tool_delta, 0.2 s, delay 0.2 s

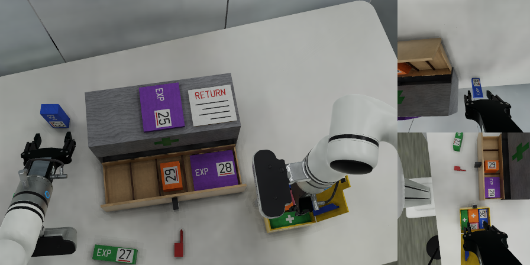R 178 813 165, -2 100 0, -16 0 99, 46. L -289 816 273, -6 59 81, -100 -2 -7, 53. Camera 900, 0 94 33, 100 0 0

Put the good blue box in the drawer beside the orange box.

R500500500500500500499 L503507526502493500501
